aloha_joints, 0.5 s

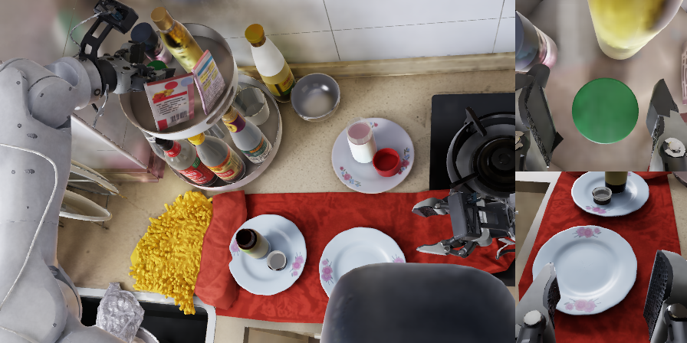R joints -14 -35 2 -105 -29 -44 -2, 337 -2 184, -12 97 -23, 99 12 -1, 61. L joints 132 31 -142 -58 -24 -36 -56, 580 451 370, 59 -32 -74, -48 -87 -1, 60. Camera 117 -10 1131, 31 30 -90, 10 -96 -28
[2.309, 0.533, -2.484, -1.012, -0.412, -0.629, -0.979, 0.50, -0.251, -0.604, 0.027, -1.827, -0.514, -0.772, -0.042, 0.51]

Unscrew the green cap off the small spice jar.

[2.315, 0.532, -2.482, -1.011, -0.413, -0.630, -0.978, 0.00, -0.251, -0.604, 0.027, -1.827, -0.514, -0.772, -0.042, 0.51]
